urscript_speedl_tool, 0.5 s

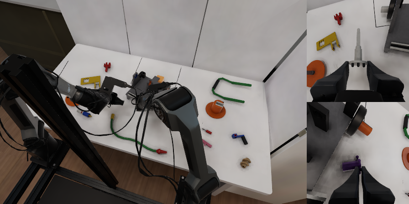R 60 763 515, 46 76 46, 88 -44 -15, 6. L -211 707 540, -4 71 71, 93 28 -23, 35. Camera 799, 0 82 57, 100 0 0

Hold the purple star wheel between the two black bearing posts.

speedl(in_tool([0.012, 0.010, -0.022, 0.00, 0.00, 0.00]), a=5) # right
rq_move(255) # right
speedl(in_tool([0.000, 0.000, 0.000, 0.00, 0.00, 0.00]), a=5) # left
rq_move(255) # left
